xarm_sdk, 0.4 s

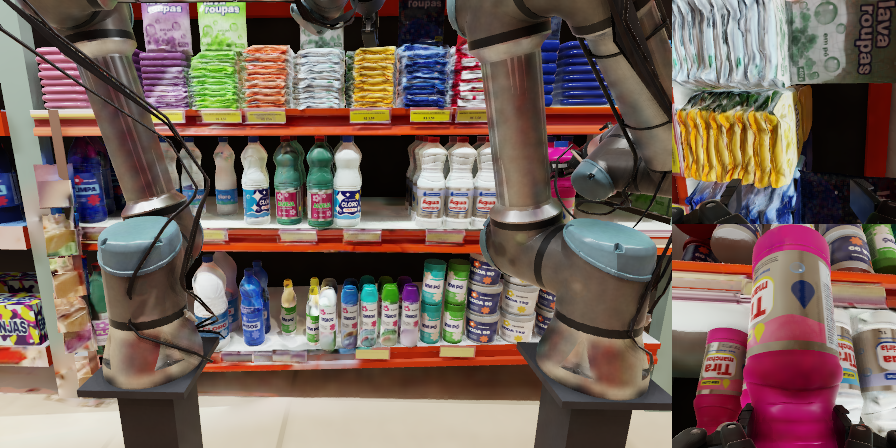R 468 -502 151, 90 6 -42, -7 100 0, 63. L 448 -25 514, 96 -17 -24, 24 -4 97, 87. Camera -582 26 279, 97 4 -23, 4 -100 0
right.set_servo_cartesian([468.1, -501.7, 151.1, -179.9, 64.9, -175.9])
right.set_gripper_position(611)
left.set_servo_cartesian([448.0, -24.7, 514.3, 103.9, 0.1, 80.0])
left.set_gripper_position(845)

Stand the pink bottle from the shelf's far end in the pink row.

right.set_servo_cartesian([433.8, -604.5, 166.4, -178.1, 70.1, -180.9])
right.set_gripper_position(233)
left.set_servo_cartesian([448.1, -24.8, 514.4, 103.9, 0.1, 80.0])
left.set_gripper_position(850)
